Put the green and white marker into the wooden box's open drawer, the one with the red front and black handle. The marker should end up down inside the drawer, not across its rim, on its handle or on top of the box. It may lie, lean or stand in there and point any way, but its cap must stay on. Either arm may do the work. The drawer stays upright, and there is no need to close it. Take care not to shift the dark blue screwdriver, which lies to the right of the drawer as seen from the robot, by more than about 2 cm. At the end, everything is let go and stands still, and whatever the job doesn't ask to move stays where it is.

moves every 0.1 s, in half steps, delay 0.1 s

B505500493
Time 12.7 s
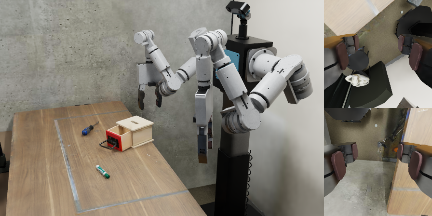C520 R478694796499600500407499464101e512648763 L542668584507600504532494594102e577625569 E500547

L493496501 B510500489
L493496501 B514500485
L496496500 B518500482
L496496500 B519500480
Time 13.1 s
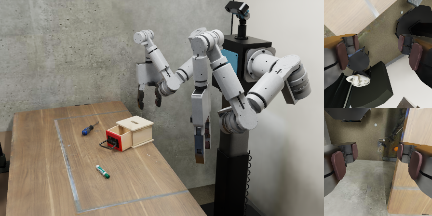C520 R478694797499600500406499465101e511648764 L538668584508600504534493594102e573625569 E500547

L496498500 B519500480
B519500479
B519499479
B519499479
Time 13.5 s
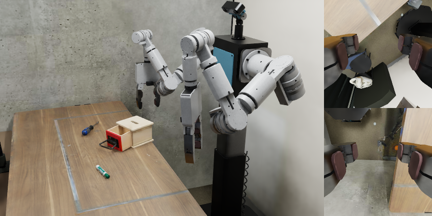C520 R476694799499600500405499468101e508648765 L529668584508600504537493593102e563625568 E500547

B519499479
B520499478
B520499478
B520499478
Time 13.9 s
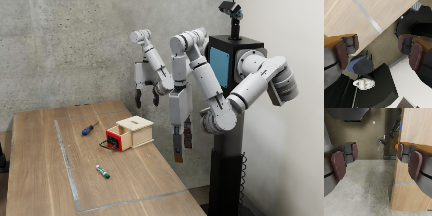C520 R474694802499600500404499472101e505648767 L519668585508600504540493591102e552625568 E500547

B519499478
B519499479
B519499479
B519499479
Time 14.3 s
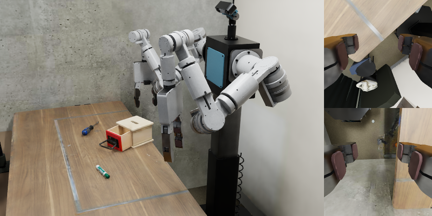C520 R472694805499600500403499475101e502648768 L509668586508600503543494590102e542625568 E500547

B519499479
B519499479
B519499478
B520499478
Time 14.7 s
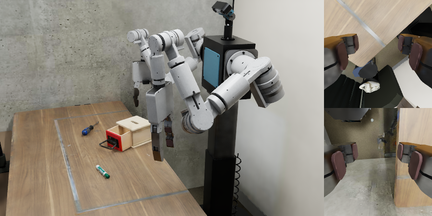C520 R470694808499600500402499479101e499648770 L499668588508600503547494588102e532625568 E500547

B520499478
B520499478
B520499479
B519499479
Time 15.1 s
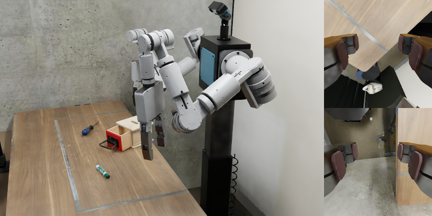C520 R468694811499600500402499482101e496648772 L489668590508600503550494586102e521625569 E500547

B519499479
B519499479
B519499479
B519499479
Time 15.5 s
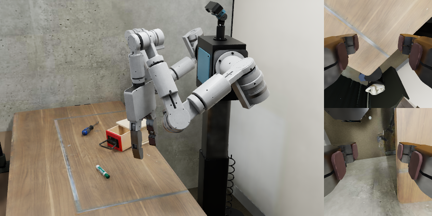C520 R467694814499600500401499486101e493648774 L480668592508600502553494585102e511625571 E500547

B519499479
B520499479
B520499478
B520499478
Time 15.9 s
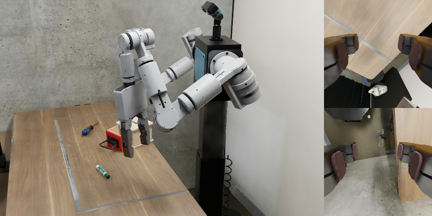C520 R466694816499600500401499489101e490648776 L472668595508600502556493583102e502625572 E500547

B520499478
B519499478
B514499484
B509499489
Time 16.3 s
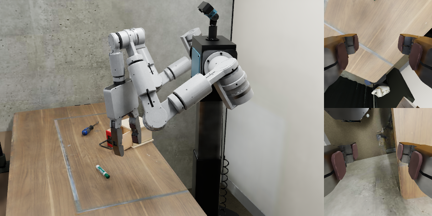C520 R464694820499600500400499493101e487648778 L461668598508600502559493580102e490625574 E500547

B505500493
hold
hold
hold
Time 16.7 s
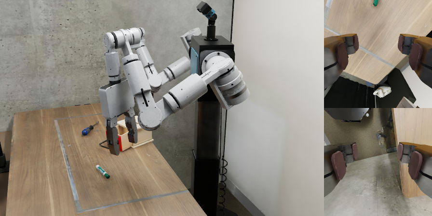C520 R465694821499600500400499495101e487648780 L457668600508600502560493579102e486625575 E500547

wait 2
L491508513502502500500e498502504
L469530548504508498500e493506516
L443560583506516496500e488512529
L419588601506520498500e485516539
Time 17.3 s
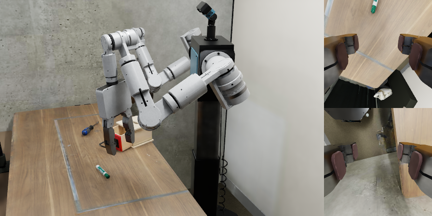C520 R464694821499600500400499495101e487648780 L452672607508600504564491577102e485626578 E500547

L405610602502524504500e485520547
L402620588497526508500e487522549
L410614566493526510500e489518547
L425592543491524509500e491514540
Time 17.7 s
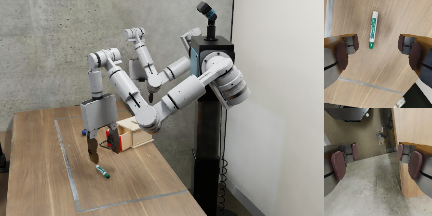C520 R464694821499600500400499495101e487648780 L433692626505600505575493565102e482630586 E500547

L456556523494516506500e494508526
L488522507498504502500e497504510
L498504500
hold
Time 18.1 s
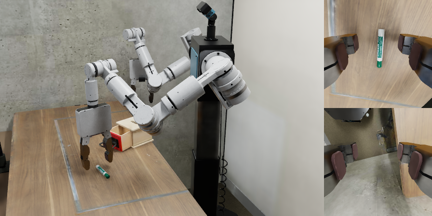C520 R465694822499600500400499495101e487648780 L422705633501600500583499556102e481632592 E500547

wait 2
L502508502500504500460
L504514504500506500460
L504514504500506500467
L504512504500506500473
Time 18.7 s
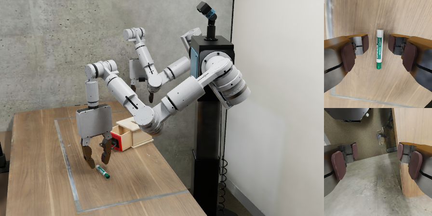C520 R465694822499600500400499495101e487648780 L422707634501600501584499554040e481633592 E500547

L504510504498504500507
L502510502
L500510502
L502510500
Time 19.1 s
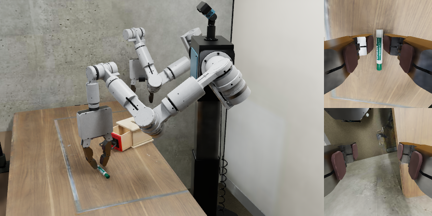C520 R465694822499600500400499495101e487648780 L423709634501600500585500552030e482634592 E500547

L502510500
L500508500500500500506
L500506500
L500506500
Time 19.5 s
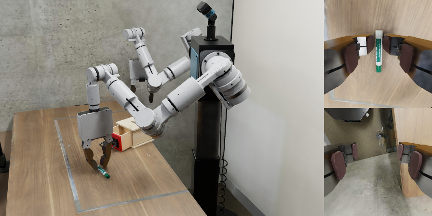C520 R465694822499600500400499495101e487648780 L423711634501600500586499552032e482635592 E500547

L500508500
L502506500500500500505
L502506500500500500506
L500506500
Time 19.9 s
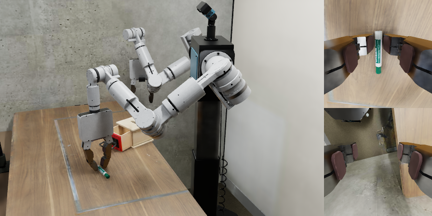C520 R465694822499600500400499495101e487648780 L423712634501600500586499552033e482636592 E500547

L500506500
L500504502
L500504500500500500506
L500506500500500500505
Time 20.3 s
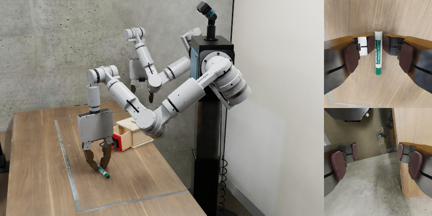C520 R465694822499600500400499495101e487648780 L423713635501600500586500552032e483636592 E500547

L502506502
L502506500
L500506500
hold
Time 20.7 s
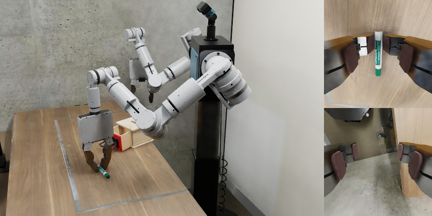C520 R465694822499600500400499495101e487648780 L423714635501600500586500552029e483637592 E500547

hold
hold
hold
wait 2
L500502500500500500488
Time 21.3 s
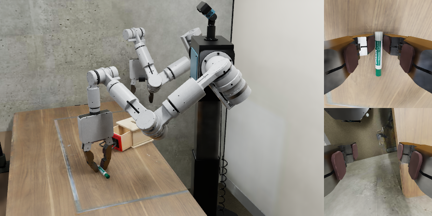C520 R465694822499600500400499495101e487648780 L423714635501600500586500552030e483637592 E500547

L500502500500500500488
hold
hold
hold
